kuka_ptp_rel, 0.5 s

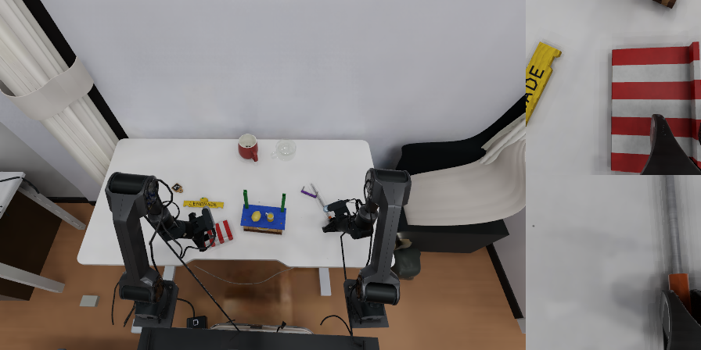R joints -7 138 -32 -21 -43 -9, 310 -285 14, 47 19 -86, 38 -93 0, 11. L joints -5 121 -22 46 -32 15, 236 191 71, 22 -42 -88, -92 -40 -4, 25. Camera -135 -16 1090, 52 1 -85, 1 -100 -1

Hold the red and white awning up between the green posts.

R: GRIP(0.0)
L: PTP_REL {A1 12.83, A2 8.74, A3 0.07, A4 11.70, A5 -10.71, A6 4.56}
L: GRIP(24.5)
